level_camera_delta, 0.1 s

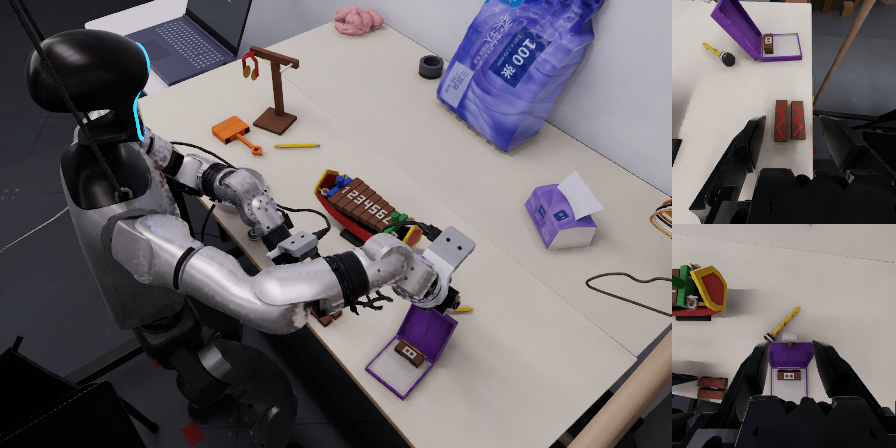R 164 729 500, 38 83 41, 73 0 -68, 47. L -37 809 557, 55 60 -58, -72 0 -69, 60. Camera 851, 0 75 66, 100 0 0

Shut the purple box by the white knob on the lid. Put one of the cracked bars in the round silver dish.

R507521507500499500501 L508521496500502500501
